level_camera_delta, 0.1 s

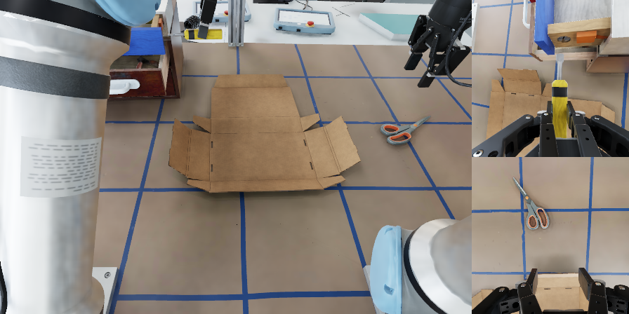R 391 335 523, 0 100 0, 4 0 -100, 60. L -74 333 687, -24 94 -25, -11 23 97, 22. Camera 577, 2 76 65, 100 -2 0

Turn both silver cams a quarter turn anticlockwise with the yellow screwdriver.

R500500500500500500501 L498501500498501499478
